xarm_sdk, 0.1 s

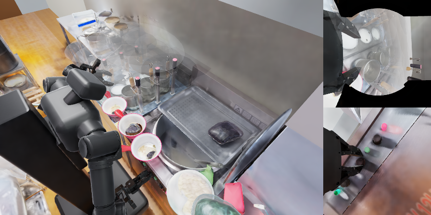R 185 -247 -91, 100 1 -2, -2 79 -61, 37. L 373 429 144, 75 -32 -57, -40 -92 -1, 108. Camera -37 -647 1078, 42 51 -76, 77 -64 0
right.set_servo_cartesian([184.8, -246.9, -91.0, -92.0, 52.1, -91.2])
right.set_gripper_position(290)
left.set_servo_cartesian([373.2, 429.2, 143.8, -178.7, -54.9, -24.9])
left.set_gripper_position(850)

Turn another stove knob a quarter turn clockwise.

right.set_servo_cartesian([188.6, -245.9, -86.7, -90.3, 63.4, -90.0])
right.set_gripper_position(156)
